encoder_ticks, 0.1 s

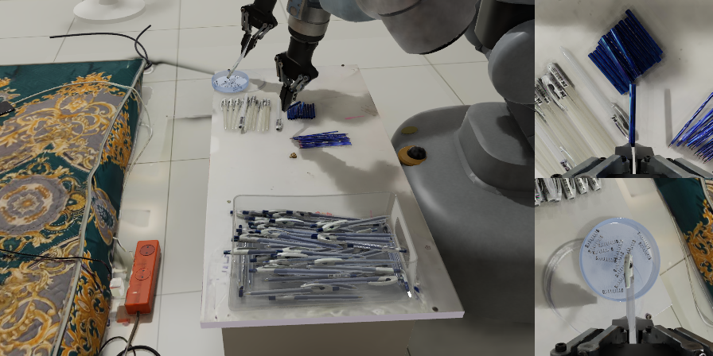R joints -42 59 7 89 -46 -35 -64, 534 -264 59, 39 3 -92, 88 -32 36, 8. L joints 2 -67 60 -94 30 38 65, 419 -10 58, 21 -7 -97, -78 59 -21, 4. Camera 384 906 609, 6 -77 -63, -100 -7 -1
1574,2718,2125,3062,1523,1646,1322,8,2075,1291,2733,984,2385,2480,2788,4

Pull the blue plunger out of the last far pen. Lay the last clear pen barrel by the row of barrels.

1561,2747,2158,3062,1475,1666,1297,2,2220,1277,2579,963,2537,2522,2863,0
